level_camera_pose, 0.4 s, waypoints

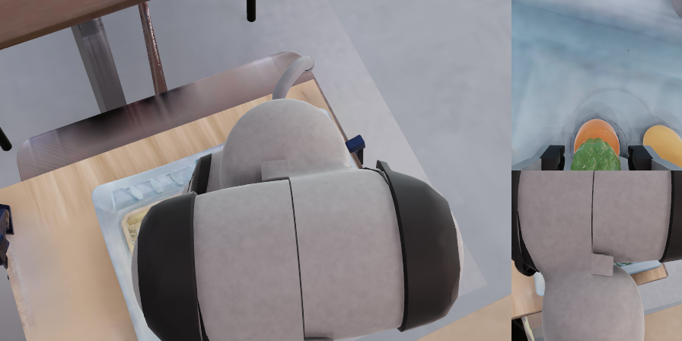R 47 1038 416, 0 100 0, 80 0 60, 45. Camera 1107, 0 90 43, 100 0 0
R512760354500600500580500560045

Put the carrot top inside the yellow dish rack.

R512760354500600500580500560037
